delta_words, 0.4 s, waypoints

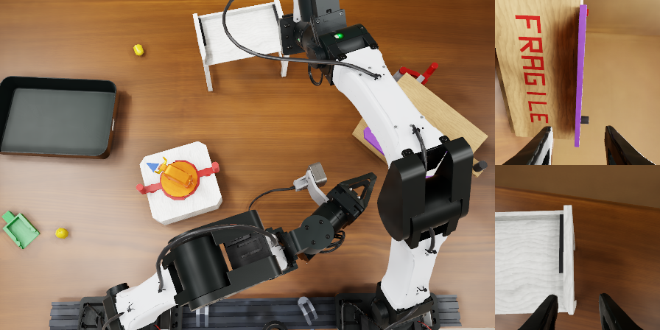R 96 711 516, -14 71 69, 98 1 19, 30. L 233 792 216, 73 5 68, 1 -100 5, 37. Camera 903, 0 95 30, 100 0 0

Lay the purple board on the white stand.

R left 9 down 2 away 4 tipaway 1 ccw 1 close 1 L right 8 down 2 near 1 tipaway 2 ccw 1 close 1
